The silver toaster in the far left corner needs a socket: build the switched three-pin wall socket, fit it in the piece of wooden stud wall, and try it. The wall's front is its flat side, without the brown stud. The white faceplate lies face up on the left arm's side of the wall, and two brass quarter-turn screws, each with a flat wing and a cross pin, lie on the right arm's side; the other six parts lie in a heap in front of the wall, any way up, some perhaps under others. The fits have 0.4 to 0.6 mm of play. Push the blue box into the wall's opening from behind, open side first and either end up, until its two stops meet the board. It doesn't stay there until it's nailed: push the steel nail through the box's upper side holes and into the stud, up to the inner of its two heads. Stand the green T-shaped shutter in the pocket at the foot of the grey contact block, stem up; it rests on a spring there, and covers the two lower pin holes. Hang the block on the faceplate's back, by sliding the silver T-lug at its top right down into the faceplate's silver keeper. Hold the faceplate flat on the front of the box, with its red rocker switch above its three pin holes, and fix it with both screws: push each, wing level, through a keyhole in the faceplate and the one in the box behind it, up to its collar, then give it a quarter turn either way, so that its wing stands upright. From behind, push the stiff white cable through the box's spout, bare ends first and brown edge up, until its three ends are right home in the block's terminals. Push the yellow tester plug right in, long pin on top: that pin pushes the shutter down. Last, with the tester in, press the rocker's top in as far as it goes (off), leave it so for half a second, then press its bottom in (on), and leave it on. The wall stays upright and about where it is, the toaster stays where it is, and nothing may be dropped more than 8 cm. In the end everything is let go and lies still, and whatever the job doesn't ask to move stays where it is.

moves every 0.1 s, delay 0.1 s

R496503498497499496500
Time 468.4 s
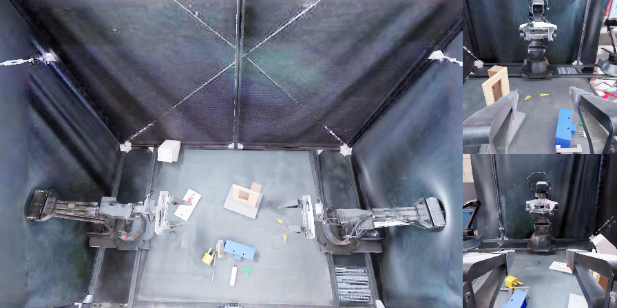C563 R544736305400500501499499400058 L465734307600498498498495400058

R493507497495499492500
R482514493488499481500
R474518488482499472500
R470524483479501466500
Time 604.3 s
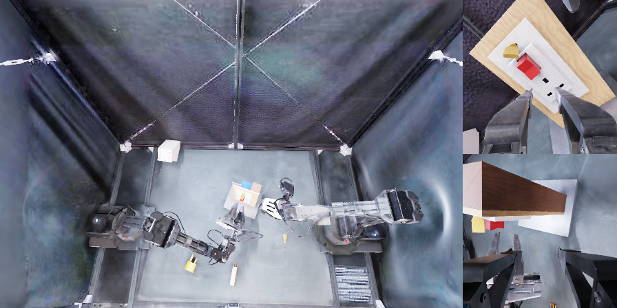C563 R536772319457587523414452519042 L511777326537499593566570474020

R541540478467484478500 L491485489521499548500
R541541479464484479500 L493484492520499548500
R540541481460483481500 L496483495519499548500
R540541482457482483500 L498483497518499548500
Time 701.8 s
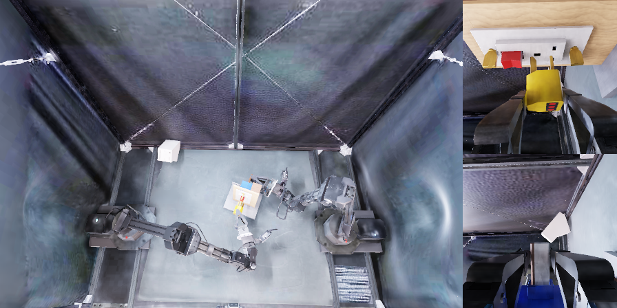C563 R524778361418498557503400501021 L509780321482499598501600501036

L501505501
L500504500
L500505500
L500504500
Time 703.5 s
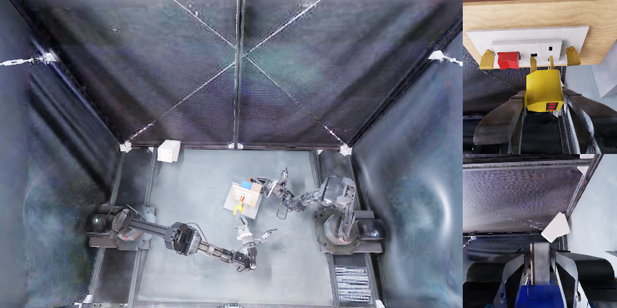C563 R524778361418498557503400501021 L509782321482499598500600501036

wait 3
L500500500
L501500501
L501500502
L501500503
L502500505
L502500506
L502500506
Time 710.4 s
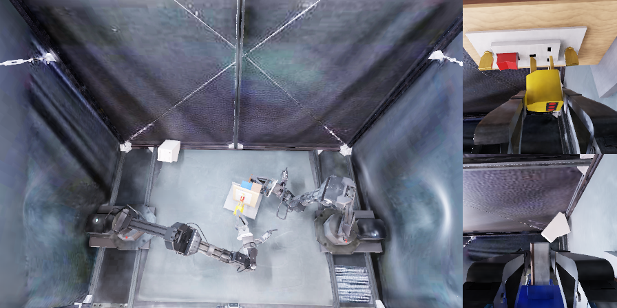C563 R524778361418498557503400501021 L510782321483500598500600500036

hold
L500499500
hold
L501500501
L501500502
L501501504
L502500505
L502500505
L502500505
L502501505
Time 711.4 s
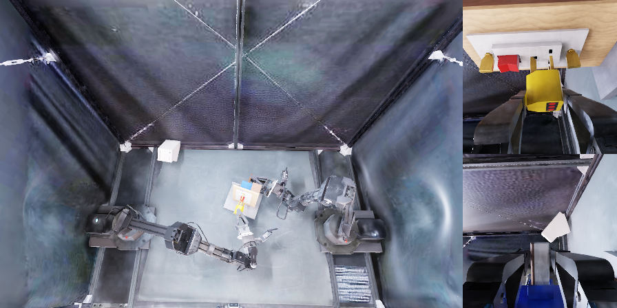C563 R524778361418498557503400501021 L510781322483500598500600500036

L502501505
L502501505
L502501506
L502500506
L502500505
L502500505
L502500505
L502500506
L501500505
L501501505
L501501505
L501500505
L501500505
L501501505
L501500505
L501500505
L501500504
L501500503
L500500499
L499500496
L498500493
L497500491
L497500490
L497500490
L497501490
L498501490
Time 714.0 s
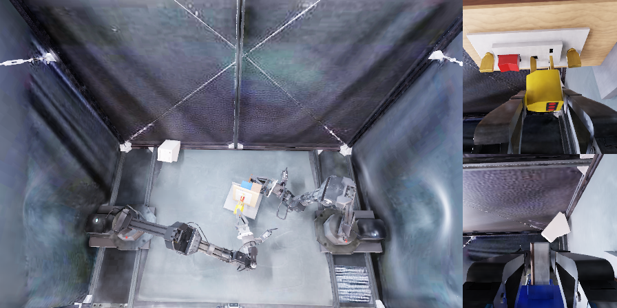C563 R524778361418498557503400501021 L510781322482499598499600500036

L498501490
L498501490
L498501490
L499501492
L499501493
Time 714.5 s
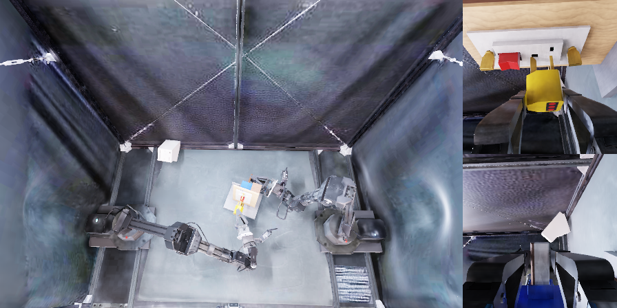C563 R524778361418498557503400501021 L509781321482499598499600500036

L500502495
L500501497
hold
hold
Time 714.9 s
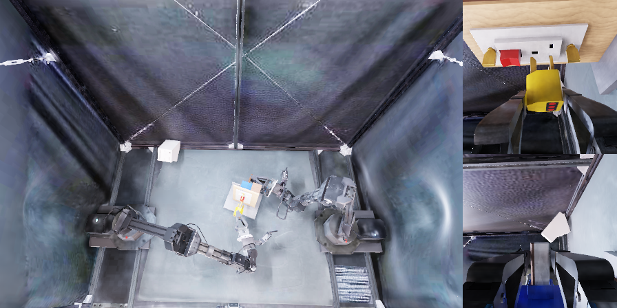C563 R524778361418498557503400501021 L509781320482500598500600500036

hold
L499501501
L498502501
L499502503
L500502505
L500501506
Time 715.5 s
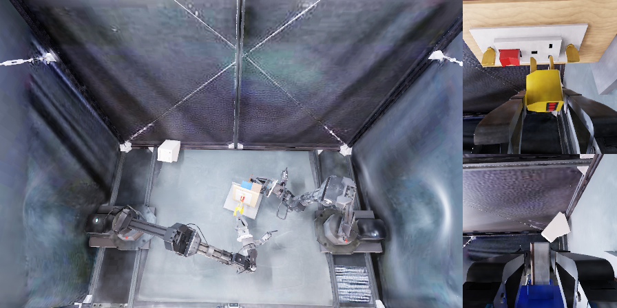C563 R524778361418498557503400501021 L509781320482500598501600500036

L500501506
L500501506
L499500505
L499500505
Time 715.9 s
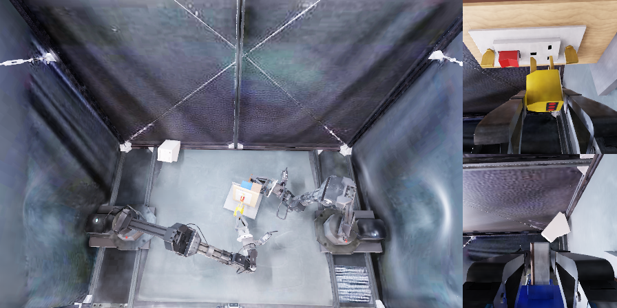C563 R524778361418498557503400501021 L510782320483500599500600500036

L499500505
L499500505
L499500505
L499499504
L500499502
hold
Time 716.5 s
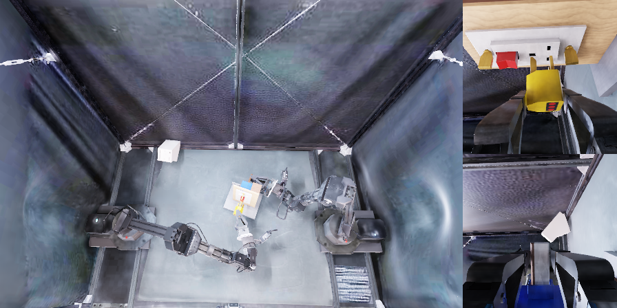C563 R524778361418498557503400501021 L509782321483500598499600500036

hold
hold
hold
hold
L499499498
L499500496
L499499497
L499499498
L500499500
L501499501
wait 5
L500499501
L501499502
L501500503
L501500503
L501500503
L501500503
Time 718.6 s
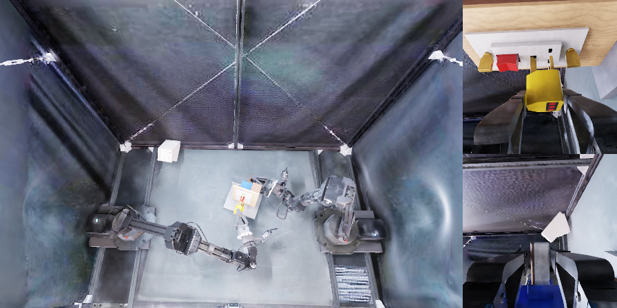C563 R524778361418498557503400501021 L510782322483500598500600500036

L501500503
L501500504
L501500504
L501500504
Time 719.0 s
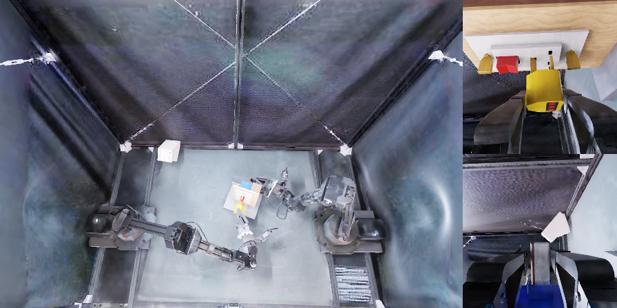C563 R524778361418498557503400501021 L510782323483500599500600500036

L501500503
L500499502
hold
hold
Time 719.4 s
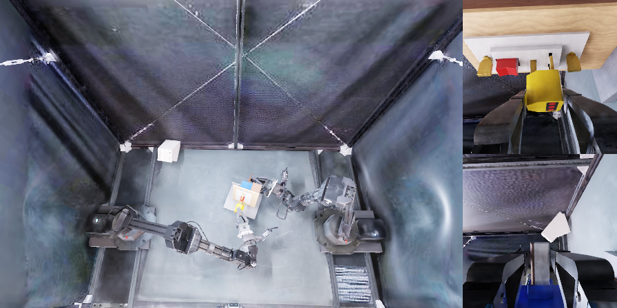C563 R524778361418498557503400501021 L510782324483500599500600500036

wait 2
L500500502
L501500502
L501500503
L501500504
L501500504500501499490
L501500503
L501500502
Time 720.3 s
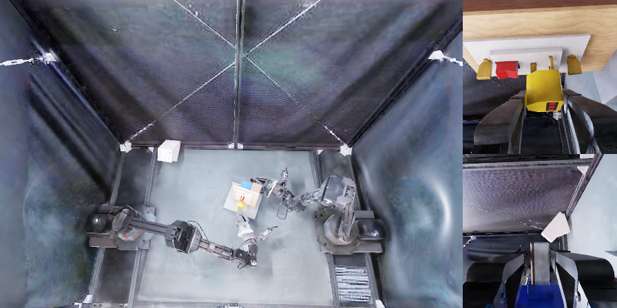C563 R524778361418498557503400501021 L511782325483500599499600500036

hold
hold
hold
hold
hold
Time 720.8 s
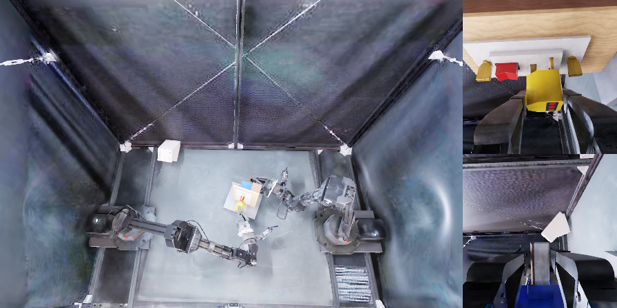C563 R524778361418498557503400501021 L511782325483500599500600500036

L500500501
hold
L500500501
L501500502
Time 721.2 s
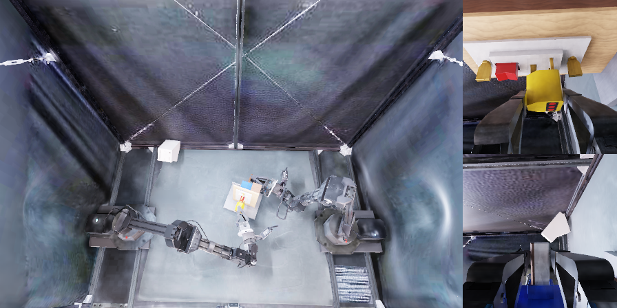C563 R524778361418498557503400501021 L511782325484500599500600500036

L501500503
L502501504
L502501504
L502501504
L503501504
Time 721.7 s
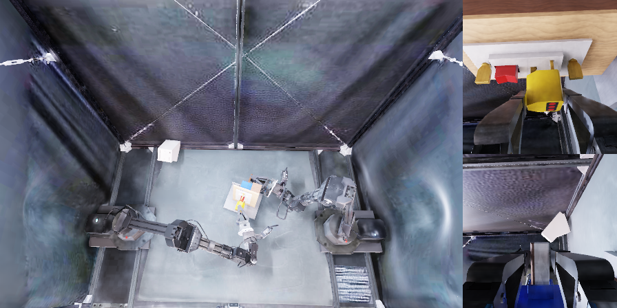C563 R524778361418498557503400501021 L511782326484500599500600500036

L503500505
L503500504
L503500504
L502501502
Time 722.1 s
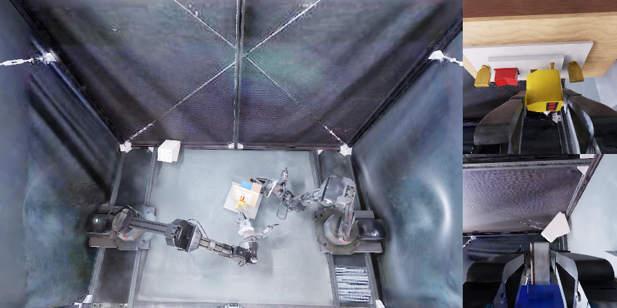C563 R524778361418498557503400501021 L511782327484500599500600500036

L502501502
L502501502
L502501502
L501501502
L501501502
L501501502
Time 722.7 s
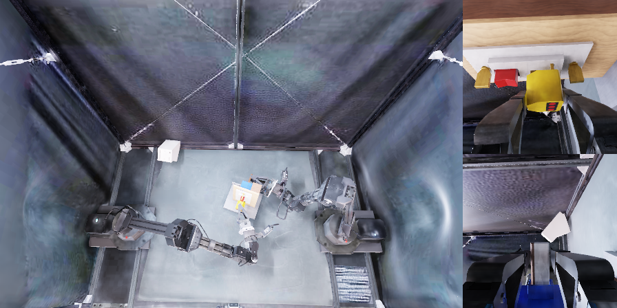C563 R524778361418498557503400501021 L512782327484501599500600499036

hold
hold
hold
hold
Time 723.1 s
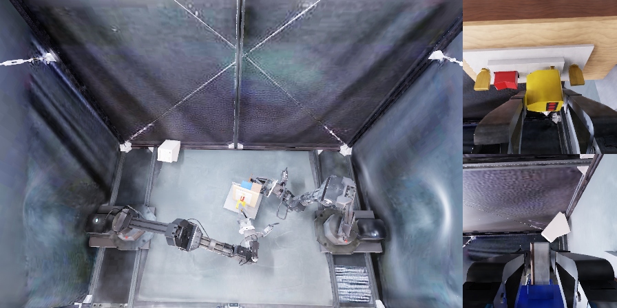C563 R524778361418498557503400501021 L512782328483500599501600500036

L500501498
L500501499
L500501500
L501501501
L502501503
L502501504500499500490
L502500504
L502501502
L501501501
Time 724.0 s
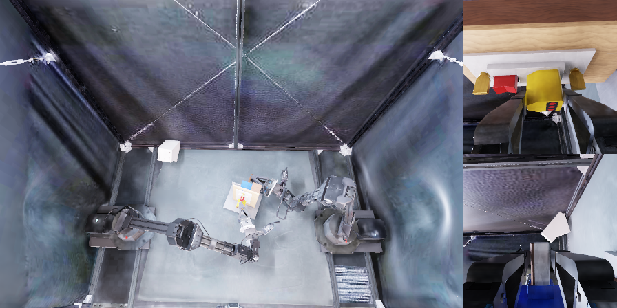C563 R524778361418498557503400501021 L512782329483500598501600500036

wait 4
R499500499 L501501501
R499500498 L501501501
L501501502
R499500497 L501500502
R499500497 L501501502
R499500497 L501500502
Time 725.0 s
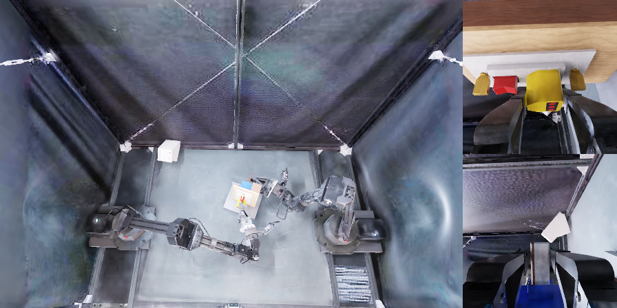C563 R524778361418498557503400501021 L513782329482500598501600500036

R499500497 L501501503
R499500497 L501500502
R499500498 L501500502
R499500498 L501500502
R499500498 L501500502
R499500498 L501500502
R499500498 L501501502
R499500498 L501500502
R499500498 L501500502
R499500498 L501501502
R499500498 L501500502
R499501497500499500528 L501500502500500500514
R499500498501499500528 L501500502500500500507
R500501499500499500522 L501500502500500500506
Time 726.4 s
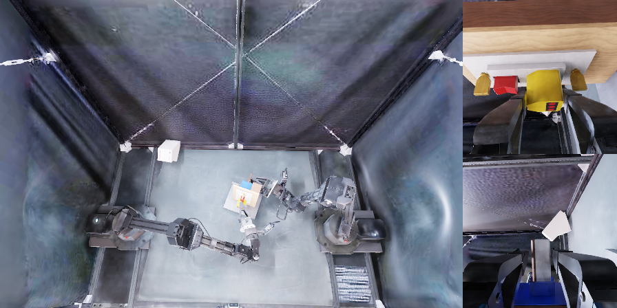C563 R522777358417497555504400501035 L513781330483500599501600500041

R506505510499503498505 L498501499
R506506510499503498500 L498502498
R506506510499503498500 L498502498
R506505509500503499500 L498501498
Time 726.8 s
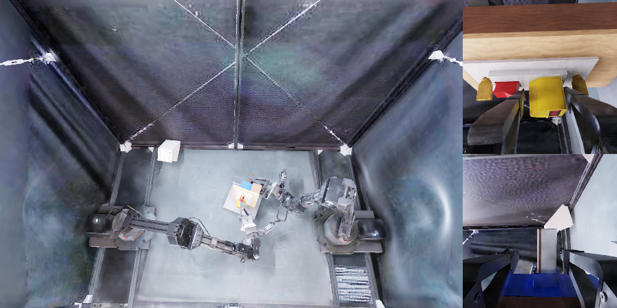C563 R522777357416497554504400500048 L514781331483500599501600501043

R508505507500503499500 L499501495
R511504504500503499500 L500501493
R520503494 L503500482
R528503487 L504501473
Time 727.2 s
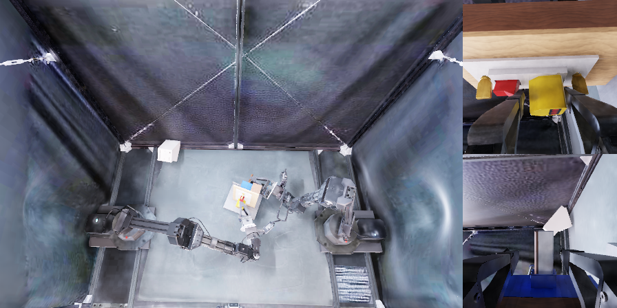C563 R522778357416497554504400500048 L513781330482500598501600500043

R535484488503502498511 L504501466498503490500
R537466490507501497511 L503502462497506480500
R536457492512501495506 L500502471496508469500
R534458494515501492500 L498499480494509464500
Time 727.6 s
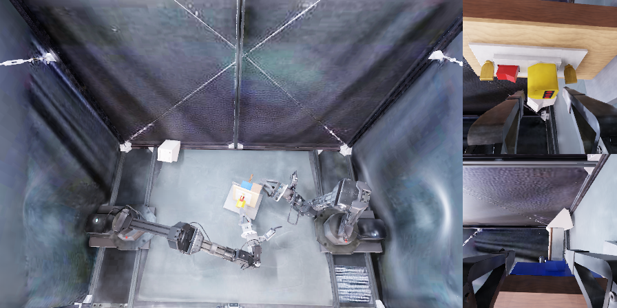C563 R534771353416496555501400495058 L514783322484504599516599499043

R527462487520499489500 L496494488492509459500
R521465480524497487500 L494493490490509456500
R513468467530493484500 L493495489489510455500
R508470459534491483500 L492495488489511454500
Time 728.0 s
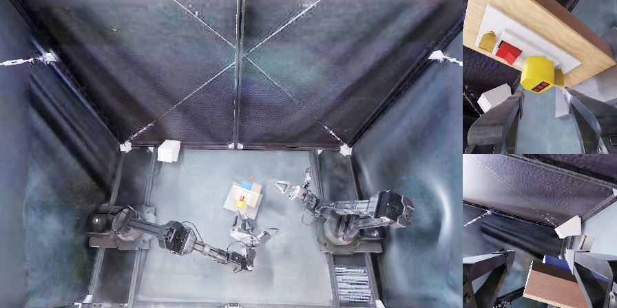C563 R542757348415493552492404473058 L513783320496514599558581491043

R503471447540487482500 L491496487488511454500
R502472441543485482500 L491497488487511455500
R501473437546484483500 L492498493488510460500
R500474436547483484500 L494499496488509465500
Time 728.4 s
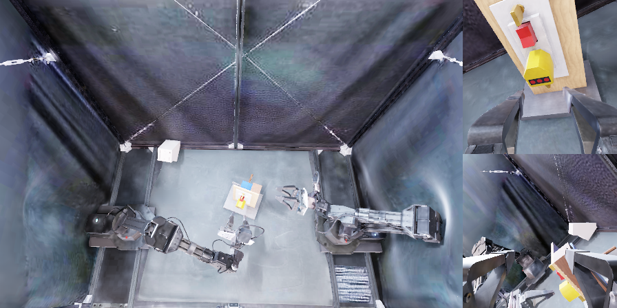C563 R545743329406489531482439423058 L510782318520523595593524474043

R500474441542483487500 L498501503493507481460
R500474448538484489500 L501502508497505494460
R499481465527488493500 L501503506500502500470
R499486476517491495500 L499501504500501500490
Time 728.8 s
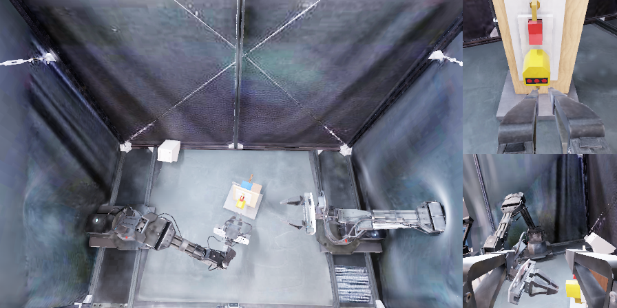C563 R546735308400493506495490401058 L510782319533524591594499467004

R498491491508497498500 L498501500
R497494496503499499500 L497501499
R496495498 L497501498
R496495500 L497501499
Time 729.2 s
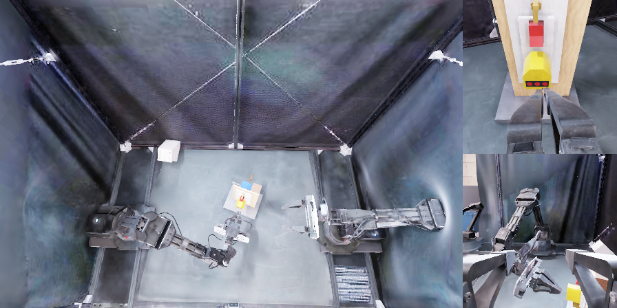C563 R547734304400496500500502400058 L510782320533524591594499467000

R496495500 L498500498
R496495500 L499499498
R496498500 L499500498
R497501500
